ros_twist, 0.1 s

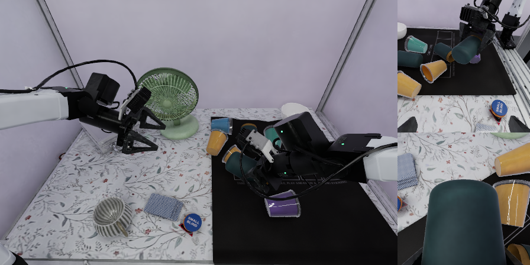R 272 -127 142, 40 54 -74, 81 -58 1, 67. L 316 127 235, -9 -93 -36, -99 6 11, 89. Camera -74 2 598, 74 3 -67, 2 -100 -2

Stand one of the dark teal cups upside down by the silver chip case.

right_twist: {linear: {x: 0.046, y: 0.213, z: 0.071}, angular: {x: 0.37, y: -0.43, z: 0.72}}
right_gripper: {position: 0.066}
left_twist: {linear: {x: -0.001, y: 0.001, z: -0.003}, angular: {x: 0.00, y: 0.00, z: 0.00}}
left_gripper: {position: 0.089}
